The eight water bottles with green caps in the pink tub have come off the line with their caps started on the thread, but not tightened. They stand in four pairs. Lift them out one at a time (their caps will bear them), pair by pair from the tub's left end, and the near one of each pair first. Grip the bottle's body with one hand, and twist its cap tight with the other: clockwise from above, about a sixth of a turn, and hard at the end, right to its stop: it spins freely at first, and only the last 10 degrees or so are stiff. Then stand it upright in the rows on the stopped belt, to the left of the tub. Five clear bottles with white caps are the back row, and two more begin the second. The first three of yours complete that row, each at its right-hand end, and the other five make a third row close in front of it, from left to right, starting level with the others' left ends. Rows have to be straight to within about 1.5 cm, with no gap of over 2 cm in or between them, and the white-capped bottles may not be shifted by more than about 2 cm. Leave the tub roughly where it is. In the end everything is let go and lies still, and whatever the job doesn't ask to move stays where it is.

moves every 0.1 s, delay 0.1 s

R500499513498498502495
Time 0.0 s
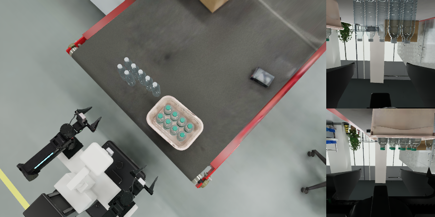C576 R484814237568509573427503568084 L400819323571513570430501571084

R499497526497497503495
R501489533497497503490
R503480535500498501492
R503481535500498502500
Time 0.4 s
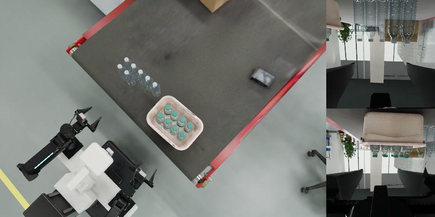C576 R483817245562519576422504563077 L400819323571513570430501571084

R502484535499498503492
R502485537498497504493
R502488536498497504500
R501489537497497504492
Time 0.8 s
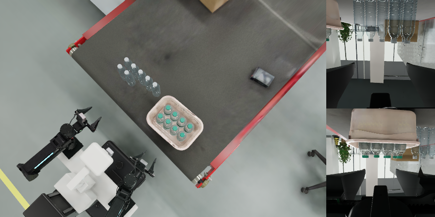C576 R482813261557527578419503558066 L400819323571513570430501571084

R501490538497497504492
R501491536497497504495
R501493536496497504492
R501493538495496504493
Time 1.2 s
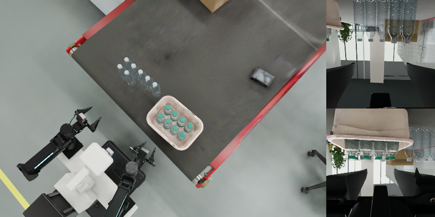C576 R482811275551535579416502554057 L400819323571513570430501571084

R501494537495496504500
R503496537495496504494
R504498538495497505494
R505497536496497504500
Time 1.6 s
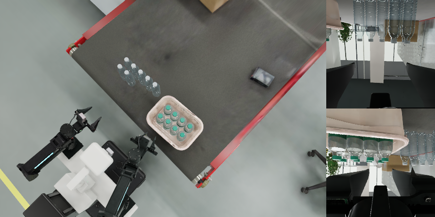C576 R483810289546543578413503549048 L400819323571513570430501571084

R508500535497498503500
R511503532497499503500
R512503528498500502500
R511501522498500502500
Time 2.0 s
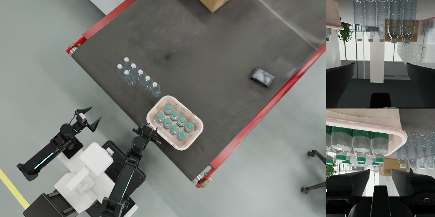C576 R486811301542549577412502547046 L400819323571513570430501571084

R510500518
R509501515
R508502512
R507500510500500501500
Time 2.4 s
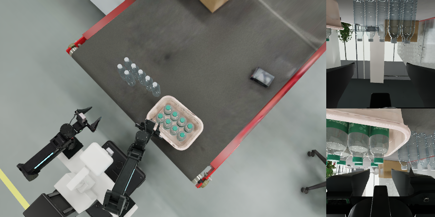C576 R488813307541551576412502547046 L400819323571513570430501571084

R507499510
R506499510
R506500509499501500500
R506500509
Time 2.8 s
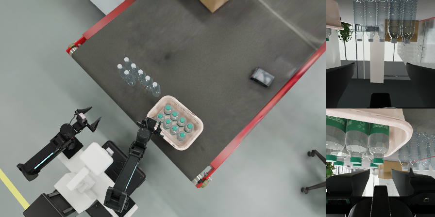C576 R490813310540552575411501546046 L400819323571513570430501571084

R505500507
R503500505
R503498503
R503498503
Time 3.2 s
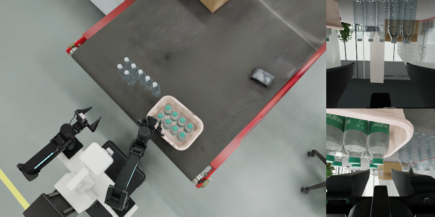C576 R490814311540553575411502546046 L400819323571513570430501571084

R503498503
R503498503
R502499502
hold
hold
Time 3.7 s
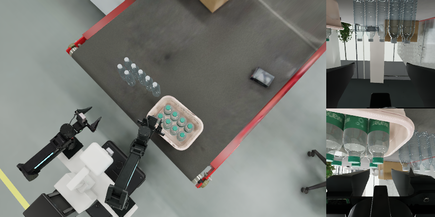C576 R491813312540552575412502547046 L400819323571513570430501571084

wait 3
R505504506
R509508510
R509508509
R505507508
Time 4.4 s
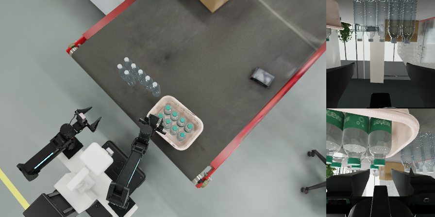C576 R493815314541553574412502547046 L400819323571513570430501571084

R503505507
R502506506
R503505505
R502502504
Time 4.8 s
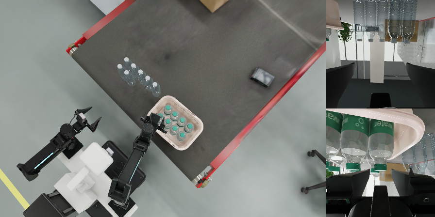C576 R495818316541553574412502548046 L400819323571513570430501571084

R501503503
R501504503
R500504502
R500503502
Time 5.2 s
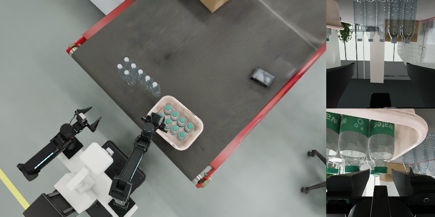C576 R496820317541553574412502548046 L400819323571513570430501571084

R500503502
R500503501500499501460
R499501500500499501460
R499500500500499500468
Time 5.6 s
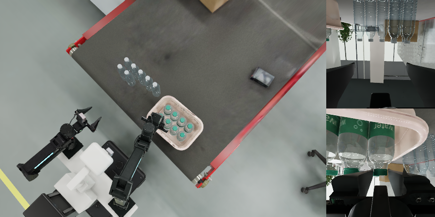C576 R496821318541553575412502547030 L400819323571513570430501571084

R499500500500500500474
R499500500500500500474
R499500500501500500474
hold
hold
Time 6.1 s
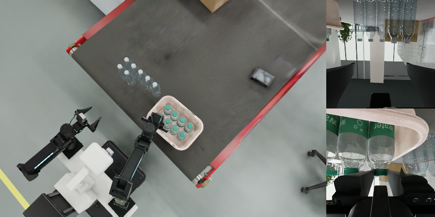C576 R496821318541552575412502547027 L400819323571513570430501571084

hold
hold
R499491500 L507498500500501500500
R499482500 L515497500500503500500
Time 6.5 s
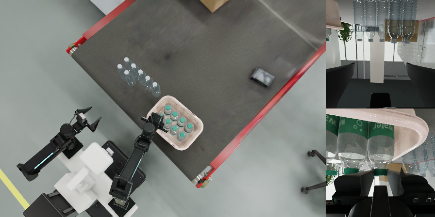C576 R496821318541552575412501547027 L400819323571514569430501572084

R498469501500497500490 L523491500502504499500
R498455504502495499490 L528486501503504497500
R499450506504495498490 L527483501503504496500
R501445507506495497490 L527483502503503496500
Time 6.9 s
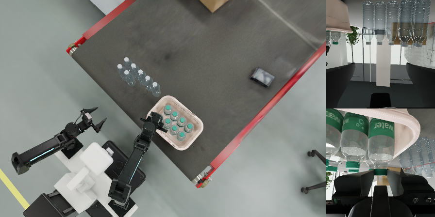C576 R494816316536558573410501543027 L409820322575516564435501576084

R502443507506495497490 L529484501503504496500
R502441506506494497490 L530485501503505497500
R500441505506494497490 L530484501503505497500
R500443504505493497490 L532486500502505497500
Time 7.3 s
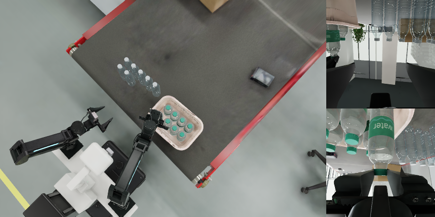C576 R493801317531558575407501538027 L420816322580513559440501580084

R498443504506493497490 L532488499502505497500
R496444506506491498490 L532488500502505498500
R494446507505489498490 L533487500502506498500
R494452507504489498490 L530489500502505498500
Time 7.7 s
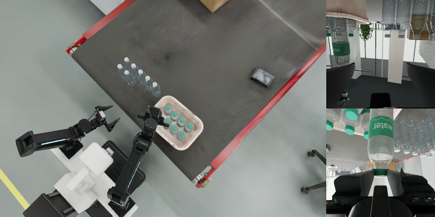C576 R492785318524557578404500529027 L433812322584511554446501584084

R490465509504487498490 L532490498502506498500
R486475512504485498490 L536490498502507498500
R486481511504486498490 L531491498502506499500
R484483512505485498490 L531492497501506499500
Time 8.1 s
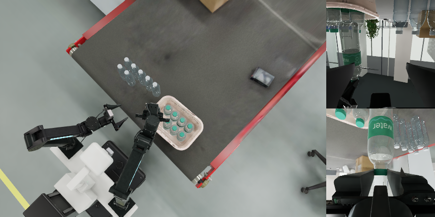C576 R488778321511558581401499514027 L445809322587509548452500588084

R482483514505483498490 L535491498501507499500
R484484514506485498490 L530494497501507499500
R481485510506485498490 L529495499501506500500
R479485507506485498490 L529496500501505500500
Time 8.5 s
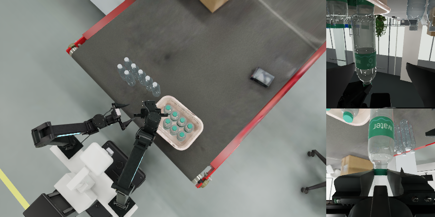C576 R483778325497559581400499498027 L457806322591508541459500591084

R479484506506486498490 L527497500501504500500
R483484506506489499490 L520500499501503501500
R484484503506490499490 L516502501
R485484500506492499490 L513503502
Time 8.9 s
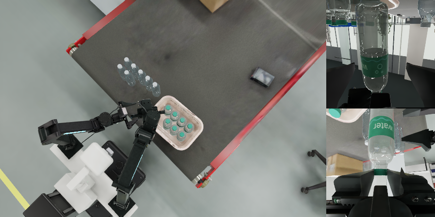C576 R478779325487559580401498485027 L466804323592506538462500593084

R486483500506493499490 L511504502
R486482500506493499490 L509503501
R487482499507493499490 L509503501
R487482499507493499490 L509504501
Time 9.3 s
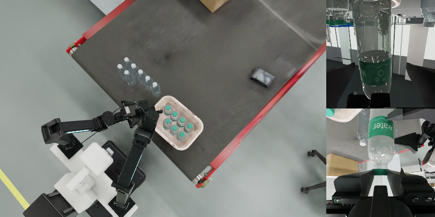C576 R474779325482559578402498480027 L469804324593507537463500593084

R488481500507494499490 L508504501
R488482500507494499490 L508504501
R490482500506495499490 L506503500
R494482502507496499490 L503504499
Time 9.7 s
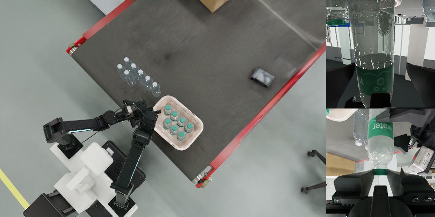C576 R471779324480559578403498476027 L472804325593507537463500593084

R495482502507497499490 L502504499
R496481503507497499490 L502504499
R496482503507497499490 L502504499
R496482502507497499490 L502504499
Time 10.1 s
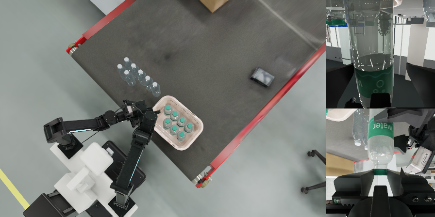C576 R471779323479559578403498475027 L472804325593507537463500593084

R496484502506497499490 L501502499
R497490501504498500490 L501501500
R499496501
hold
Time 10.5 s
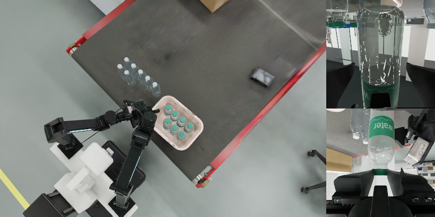C576 R470775324477555580404500473027 L472805325593507537463499593084

hold
hold
L501500500500500500489
L501500500500500500489
L501500500500500500460
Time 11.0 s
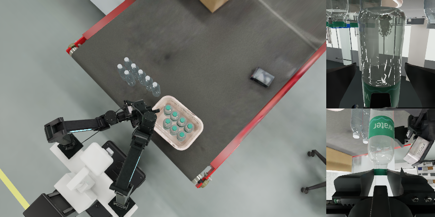C576 R470775324477555581404500473027 L473805325593507537463499593077

L501500500500500500460
L500500500500500500460
L500500499500501500460
L501500499500501500460
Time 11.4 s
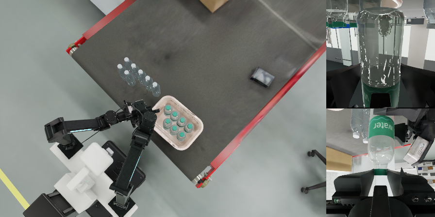C576 R470774324477554581404500473027 L473805325593507537463499593058

L501500500500501500460
R501500500499504500490 L500500500500498500490
R501500500499509500490 L500500500500496500490
R501500500500515499490 L500500501500493500490
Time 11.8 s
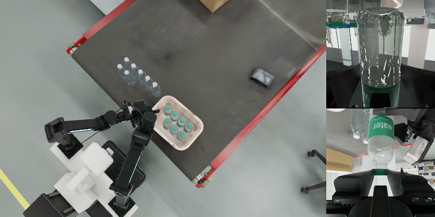C576 R470774324479555581403500476027 L473805325592507538462499593058

R502500501500518499490 L499500501500491499490
R502499502500519500490 L499500502500490499490
R502500502500520500490 L499500503500489500490
R502499501501520500490 L499500502500489500490
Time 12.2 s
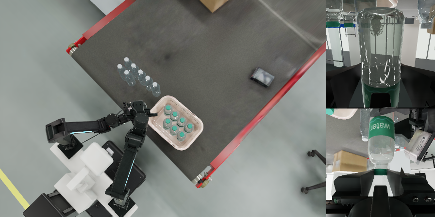C576 R470775324498556583400501497027 L473805325588507547453499588058

R503498501501520500490 L499499502500490500490
R503499501500520500490 L499500502500490500490
R503499501500521500490 L499500502500490500490
R503500499500522500490 L499500501500490500490
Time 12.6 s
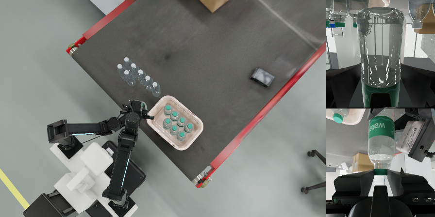C576 R470775324518556581402501520027 L472805325582507557442499582058

R504499499501522500490 L499500501500490500490
R505500499500521500490 L499501502500490501490
R505500500501521500490 L497501503501489501490
R503500499501517500490 L497501503501491501490
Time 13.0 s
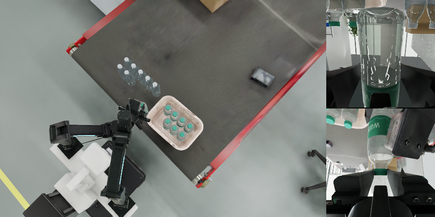C576 R471774324536556575409502541028 L473805325576507565435500576058

R503500499501514500490 L497501502501493501490
R503500499501510500517 L498500502501495501490
R503500499501506500517 L499500502501497501490
R503500499500504499514
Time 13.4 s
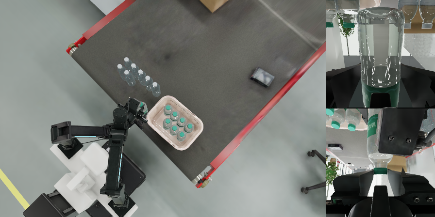C576 R470773325543554572414500552035 L472806326571508570430498571058

R505509496496504498500 L500490500501499497490
R505515494493504498500 L500482501501499493490
R506516494493504498500 L500483501501499494490
R505514495494503499500 L500487502501499495490
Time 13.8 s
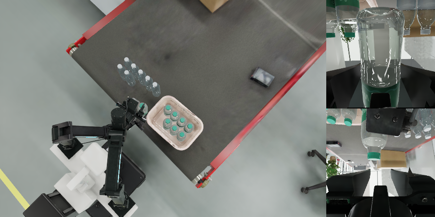C576 R470771325544552573415498553044 L472808325571510570430496571058

R498503490496502499500 L504498506500496497490
R492493484 L507508510500493499490
R505497489499504500500 L499515521500489501490
R522505498500508500500 L490517530500487501490
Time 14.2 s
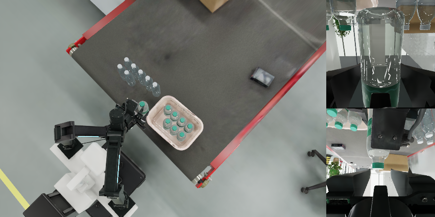C576 R469771322546554570416501554044 L474807327567507574426498567058

R522510501500507499500 L490510523500490500490
R522511503500507499500 L488508526500489499490
R525510505502507499500 L487511528499488499490
R528512504501508499500 L488513527499489500490
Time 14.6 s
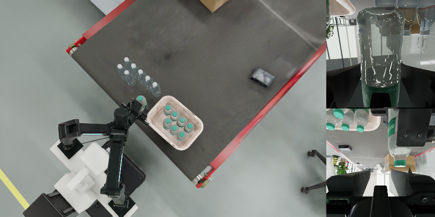C576 R476775322552554566421502561044 L469811337555506583417498556058

R525517503501508500500 L486517529499487501490
R522521504501507500500 L485518532500486500490
R521521504501507499500 L486517529500487500490
R519522503500506499500 L487521527499488501490
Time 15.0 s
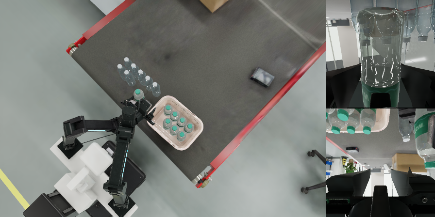C576 R485782324558554561427501568044 L464816349541506591409497541058

R518524503501506499500 L488524527499488500490
R517524503501505500500 L488526526499489500490
R517525503501505500500 L487529524499489501490
R516525502501505499500 L488531523499489501490
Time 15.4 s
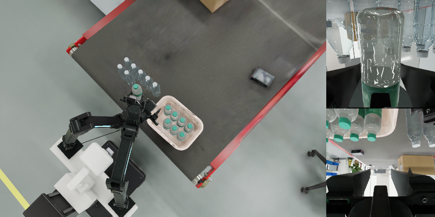C576 R492792325562554557432502573044 L460824359527506596404497527058

R515525502501505499500 L489531520499490501490
R515525502501505499500 L489533519499491501490
R515523502501505499500 L490531518500492500490
R513520502501504499500 L491528515500493500490
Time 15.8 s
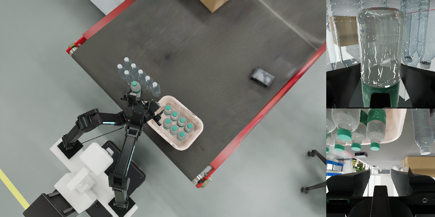C576 R497802326565553554436502577044 L456835367516506599401498516058

R511516501500503500500 L492523512499494501490
R509512501500503500500 L494519509499495501490
R508511501 L495517508499496501490
R506509500 L494517506499496502490
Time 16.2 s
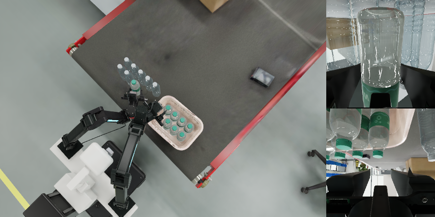C576 R500808327567553552438502579044 L454841371509506599400499509058

R505508500501502499500 L494515505499497502490
R505507500 L495513504499497502490
R505507500 L496513504498498502490
R505507500499502500500 L495514504498498502490
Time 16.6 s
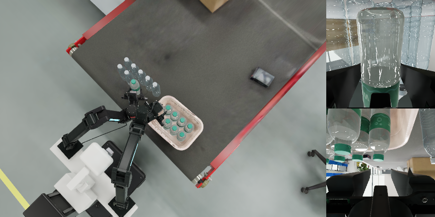C576 R501811327568552551439501579044 L453844373506505600400499506058

R505507500 L495515504498497503490
R504505499 L496513503498498503490
R503501499 L497510501498499503490
R503500499 L497509500
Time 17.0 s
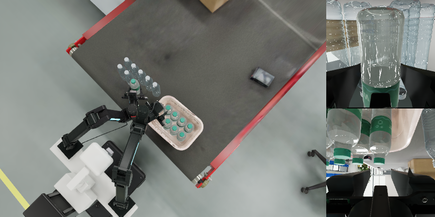C576 R502813327568553550440502580044 L453846374504505600400499504058

R502500499 L497509500499500503490
L497509500499500503490
L497509500498500503490
L498507500
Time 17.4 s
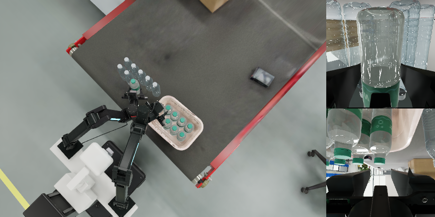C576 R502813327569553550440502580044 L452846374503506600400499503058

L499505499
L500502499
hold
hold
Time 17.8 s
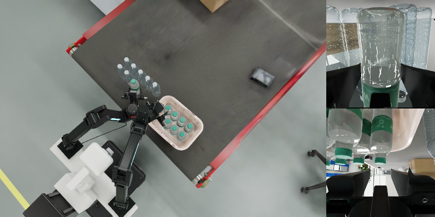C576 R503813327569553550440502580044 L452848374503507600400497504058

hold
R506505505 L503502507502500498490
R512510509 L506503515503500496490
R512515509 L505506515503500496490
R508515507 L503508512503500497490
R503511506 L501508507502499498490
